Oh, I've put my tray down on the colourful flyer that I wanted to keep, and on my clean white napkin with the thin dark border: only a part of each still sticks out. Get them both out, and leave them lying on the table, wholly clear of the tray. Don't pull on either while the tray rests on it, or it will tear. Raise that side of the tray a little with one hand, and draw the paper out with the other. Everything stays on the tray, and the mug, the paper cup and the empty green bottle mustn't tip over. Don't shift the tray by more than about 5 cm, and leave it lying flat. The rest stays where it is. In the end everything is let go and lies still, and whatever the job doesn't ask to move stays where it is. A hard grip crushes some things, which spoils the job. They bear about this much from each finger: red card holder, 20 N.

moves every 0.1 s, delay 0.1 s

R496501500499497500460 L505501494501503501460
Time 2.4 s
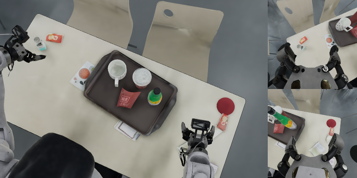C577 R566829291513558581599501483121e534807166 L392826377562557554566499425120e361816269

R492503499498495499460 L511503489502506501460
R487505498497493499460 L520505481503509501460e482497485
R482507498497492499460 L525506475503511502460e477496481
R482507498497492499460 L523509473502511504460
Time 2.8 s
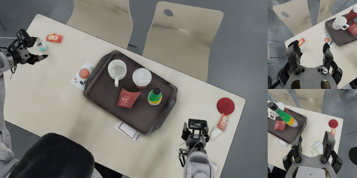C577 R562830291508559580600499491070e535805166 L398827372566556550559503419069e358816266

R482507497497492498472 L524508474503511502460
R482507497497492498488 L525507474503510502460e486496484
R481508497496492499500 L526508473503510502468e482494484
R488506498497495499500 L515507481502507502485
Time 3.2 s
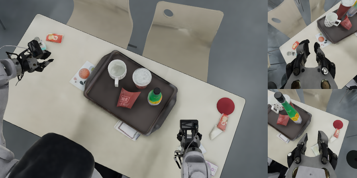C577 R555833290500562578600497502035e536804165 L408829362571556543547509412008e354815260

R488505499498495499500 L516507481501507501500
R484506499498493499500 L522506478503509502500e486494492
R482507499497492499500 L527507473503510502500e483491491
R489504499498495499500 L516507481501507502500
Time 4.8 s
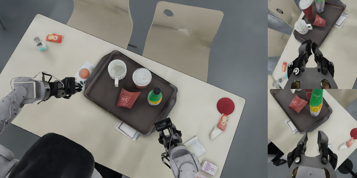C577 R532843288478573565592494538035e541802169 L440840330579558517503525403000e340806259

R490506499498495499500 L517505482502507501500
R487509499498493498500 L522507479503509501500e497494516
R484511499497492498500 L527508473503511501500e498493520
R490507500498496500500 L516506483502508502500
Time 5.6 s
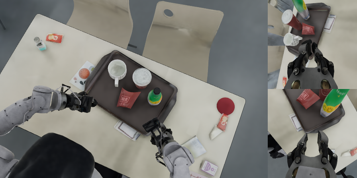C577 R521850287469577556584495554035e541804173 L457846313579561503480531407000e340804268

R490508501498495499500 L517507485502507501500
R488511500498493498500 L522511481503509502500
R485513500497492499500 L526512475503510501500e516504517
R491508500498496500500 L517506485502506500500e507498517
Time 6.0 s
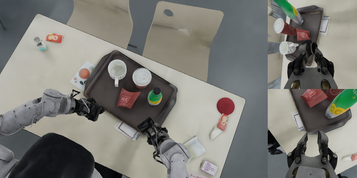C577 R517854287466580550579495561035e541805177 L465850306578563496468534412000e345807272

R491508501498496499500 L515509486502507502500
R489512501498493498500 L521513483503509502500
R486514501498492499500 L527514477503510502500
R492509501498495500500 L517509485501506501500e513501514
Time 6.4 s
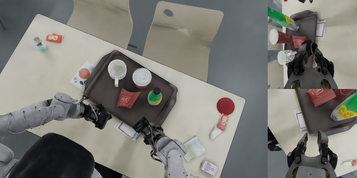C577 R512858287463582545573496568035e540807180 L472855299575565490458537417000e351808277

R493510501498495499500 L517510486502507501500e513498517
R491513502498493499500 L519517485504509502500
R489515501497492499500 L525518480503510502500
R494510501498496499500e506497510 L516512487501507501500
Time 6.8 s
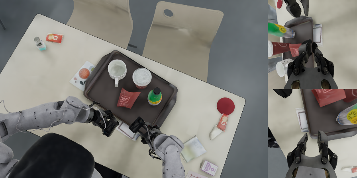C577 R509863287460583538566497575035e540809184 L480860292573567484448539424000e358809282

R495509502498496499500e508495509 L513512492501506501500e515497514
R497511500498494498500 L513516493502506502500e516496517
R497510501498495499500 L513514492503507501500
R496507501499496500500 L511511494502506501500
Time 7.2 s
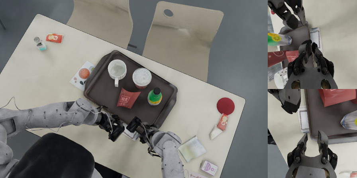C577 R507867287459585533561498579035e541808188 L486866288570569479440540430000e365809287

R497506501499497500500e506495508 L508510496501504501500
R498504501e509493507 L506506497
R501504500499498499500 L504506498501502500500e506495511
R500504500 L504506499501503500500e507493513
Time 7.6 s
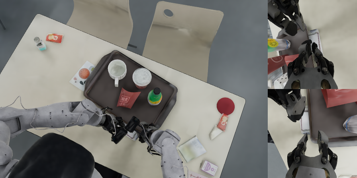C577 R505870287458586530558499582035e543807191 L489869286568569477437540434000e370809289

R499504500499498499500 L502508501501503501500
R498504501e506494507 L502507501501503501500
R499503501499498500500e508493508 L504506499501503501500
R501503499 L503505500
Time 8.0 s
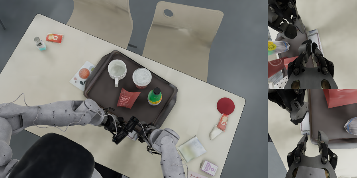C577 R505871288458586529556500583035e544807193 L490872286567570475434540437000e372808292

L502502500
Le501496505
Le501496505
L499501502
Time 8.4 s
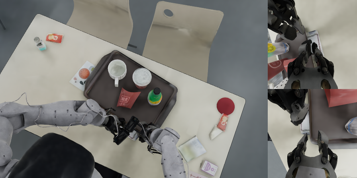C577 R505872288458586528555500583035e544806193 L491872285566570474433540438000e373808292

L499501502
L499501502
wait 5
L496500501502504498500
L491500500504507497500
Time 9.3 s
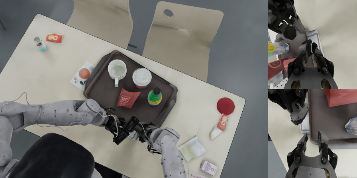C577 R505872288458586528555500583035e544806193 L490873286566570474432541439000e373807293

L486501498504509498500
L487500495503509497500
L489500497503508497500
L491500496502506498500
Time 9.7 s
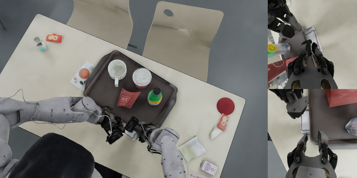C577 R505872288458586528555500583035e544806193 L485873287566569471428547449000e369804296

L493499496502505498500
L493499495502506498500
L493499495502506499500
L493499496502505499500
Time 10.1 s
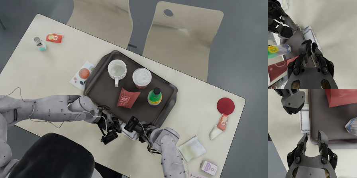C577 R505872288458586528555500583035e544806193 L482873287565569468426551457000e367801298

L496499495501504499500
L498500495
L500499496
L500499496
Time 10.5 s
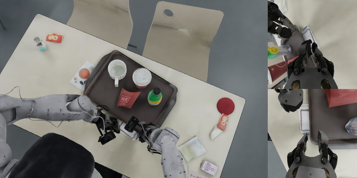C577 R505872288458586528555500583035e544806193 L481873287565568467425552459000e366800299

L500499496
L500499496
L500500497
L500500498
hold
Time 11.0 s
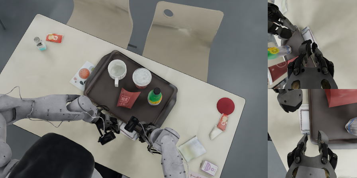C577 R505872288458586528555500583035e544806193 L481873286565568467425552460000e366800299

hold
R498501499
R496503497500499499500
R495505496
R494505495
R496506497e505495501
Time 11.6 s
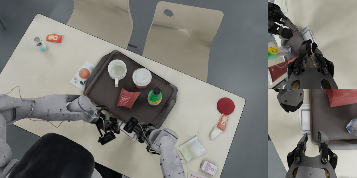C577 R504873287458587528555500584035e544806193 L481873286565568467425552460000e366800299

R498507498e506494503
R502506499
R502506500
R501507500
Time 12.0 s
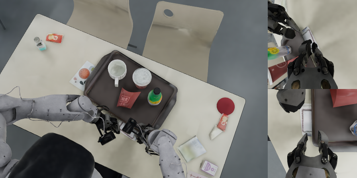C577 R503875286458587527555500584035e545805194 L481873286565568467425552460000e366800299

R500506500
R499506499e504496503
R499508499e505495504
R502506499
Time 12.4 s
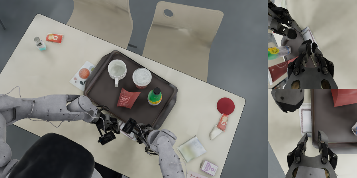C577 R502877286458586527554500584035e546805194 L481873286565568467425552460000e366800299

R503506500
R502507500
R501506500
R499506499
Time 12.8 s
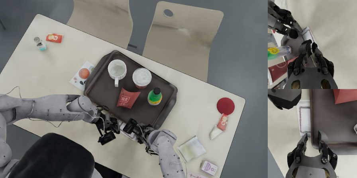C577 R503879287458587528555500584035e546804195 L481873286565568467425552460000e366800299

R499508499
R499507498e503497503
R499507498e504496504
R500500500500500500500
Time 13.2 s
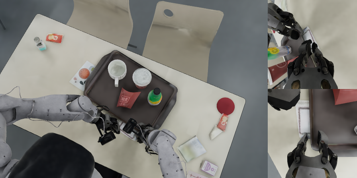C577 R503881287458586529555499584035e546804196 L481873286565568467425552460000e366800299

R500500500
hold
hold
R500500499500500500477
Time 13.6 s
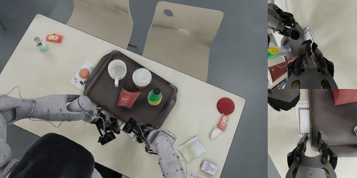C577 R503880288458586529555499584035e547804196 L481873286565568467425552460000e366800299

R500499498500500500477
R500499498500499500473
R500499499500500500485
R500500500500500500491
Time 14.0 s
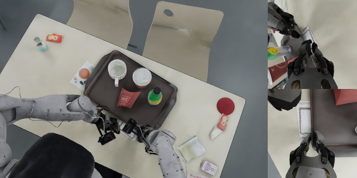C577 R503880287458586529554499584010e547803196 L481873286565568467425552460000e367800299

R500500500500500500491
R500500500500500500491
R501498500 L501501500
R501496501 L502502500
R501492501 L504506502
R501491501 L505508503
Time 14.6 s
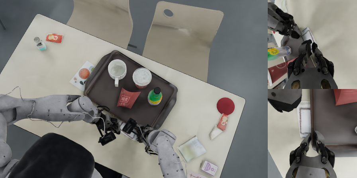C577 R502880287458586528554499584010e547803196 L481874285565568466425552460000e367801299

R501492502 L504506503
R501493503e505494502 L504505504
R501493503e506493503 L503506504
R502492503 L503507503500499500500
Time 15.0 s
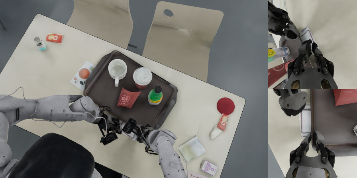C577 R503877287458586528554500584009e548802196 L483876286565568466425552460000e370802298

R501493503 L502506502
R501494502 L501505502
R500496502 L500503501
R500497502 L500502501
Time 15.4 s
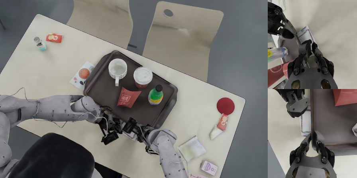C577 R503876287458586528554499584009e549801196 L484878286565568466425552459000e371802298

R501498502
R501498502
R500498502 L499501502
R500498502 L499501502
R500498502
R500498502
R500499501
hold
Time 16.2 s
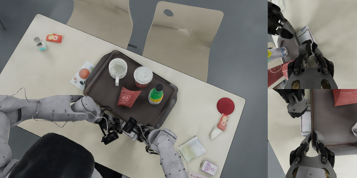C577 R503875287458586528554499584009e549800196 L484878286565568467425552459000e371802298

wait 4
L501503501
L502505501
L502506500
L502505499
L501506499
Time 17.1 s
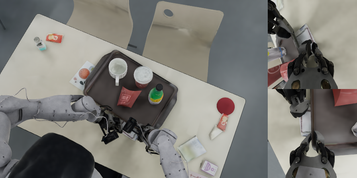C577 R503875287458586528554499584009e549800196 L484880287565568467425552459000e372803298

L501506499
L501507499
L500500500
L500500500500500500500
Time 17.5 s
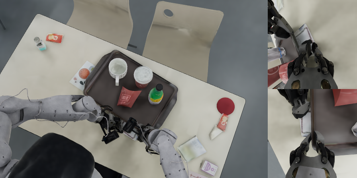C577 R503875287458586528554499584009e549800196 L484882287566567466425553459000e373803298

L500500500
hold
hold
hold
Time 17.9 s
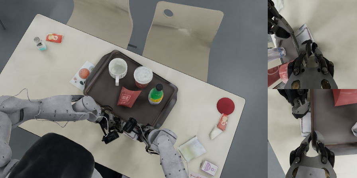C577 R503875288458586528554499584009e549800196 L484881287566567466426553459000e372803298

hold
L496503498
L493506497
L483506491
L473505486
L466505482
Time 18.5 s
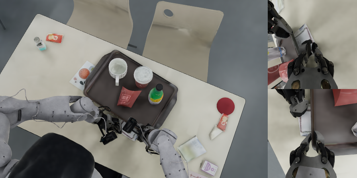C577 R503875288458586528554499584009e549800196 L481881286567566467427554459000e369803297

L463506480
L471506484
L470506484
L465505482
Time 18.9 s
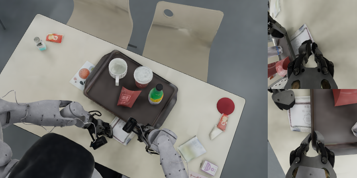C577 R503875288458586528554499584009e549800196 L471881281567566467427554459000e359801295

L470506484
L470506483
L465505481
L469506483
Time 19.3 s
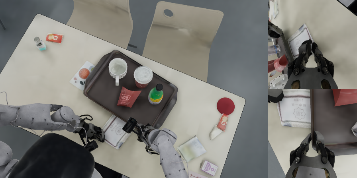C577 R503875288458586528554499584009e549800196 L460881276568566467427555459000e351797293

L470506483
L465505481
L469506484
L469506484
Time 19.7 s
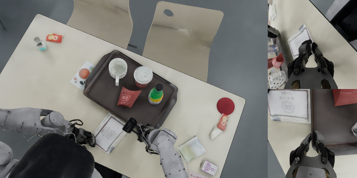C577 R503875288458586528554499584009e549800196 L450881270568566467427555459000e343793291

L464505481
L472506484
L479506488499501503500
L480505489
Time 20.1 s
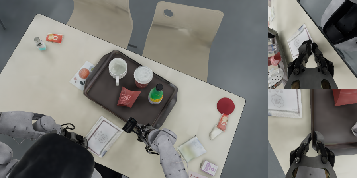C577 R503875288458586528554499584009e549800196 L441881266568566467427555459000e337788289

L484499491
L490492494
L492488503499498501500
L494485511499496500500
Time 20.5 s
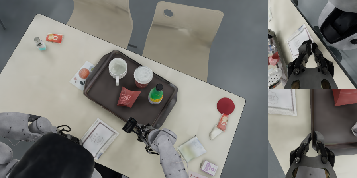C577 R503875288458586528554499584009e549800196 L436880264566568467425552459000e334785288

L491485522499495500500
L491484529499495500500
L491485534500495500500
L492486535500495500500
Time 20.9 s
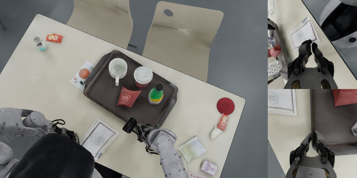C577 R503875288458586528554499584009e549800196 L432875273567568470428551453000e331779289

L492489536499495501500
L492491537499495501500
L495494525501497500500e496495497
L496495525501496500500e497497497
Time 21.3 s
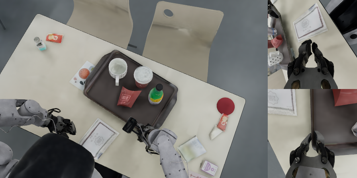C577 R503875288458586528554499584009e549800196 L428871286568568473431549447000e329773290

L495495529498495500500
L493494537499495501500
L496495526501497501500
L498496526500496500500
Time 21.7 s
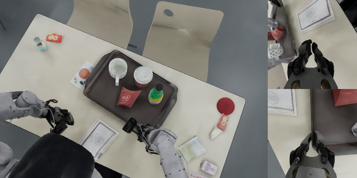C577 R503875288458586528554499584009e549800196 L426869297569568477433548443000e328772289

L497496531499495500500
L497496539500495500500
L500496524
L501497525500496500500
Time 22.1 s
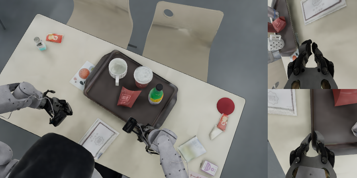C577 R503875288458586528554499584009e549800196 L424868308570569480437547438000e329772291

L501497531499495500500
L500497540500495500500
L501498526500497500500
L503499525500497500500
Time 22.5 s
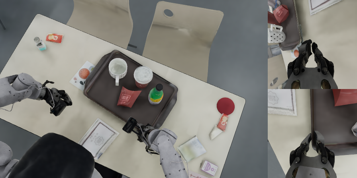C577 R503875288458586528554499584009e549800196 L423868321570570484440545434000e331774293

L505500530499496500500
L505499539499494500500
L504498526500496499500
L506500525500497499500
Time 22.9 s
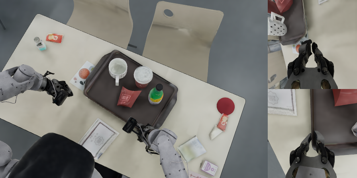C577 R503875288458586528554499584009e549800196 L423869332570570487443544430000e335777295

L508504530499496500500
L509504536500495500500
L507501524500496500500
L509503518500497500500
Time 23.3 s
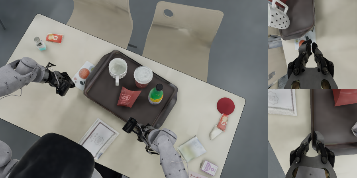C577 R503875288458586528554499584009e549800196 L425871344571570490448542426000e341782298

L510506517499497500500e515514503
L510506517499497500500e515514503
L509505514500497499500
L507504510500498500500
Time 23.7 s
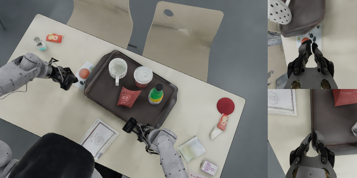C577 R503875288458586528554499584009e549800196 L428874349570571492450541424000e345785299

L506501507
L506502505500499499500
L505504504500498499500
L505505503
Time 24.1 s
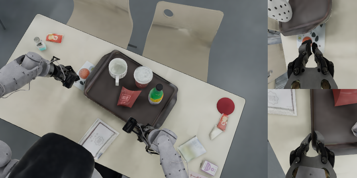C577 R503875288458586528554499584009e549800196 L429876352571571494452541422000e348787300

L505505502500499500500
L506505502499499500500
L504502501
L503499500
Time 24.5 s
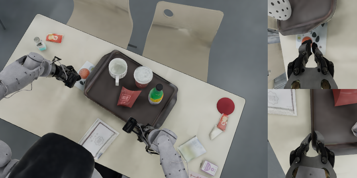C577 R503875288458586528554499584009e549800196 L430878353570571495453540421000e350789300

L502498500
L502498500
L503498500
L503498500
L502498500
L502499500
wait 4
L502501499
L504502497
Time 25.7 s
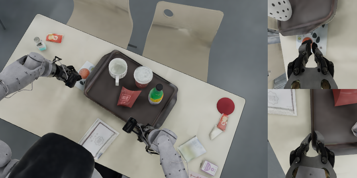C577 R503875288458586528554499584009e549800196 L431878352571571494453540421000e350789301

L505503497
L506503495
L505504495
L504503495
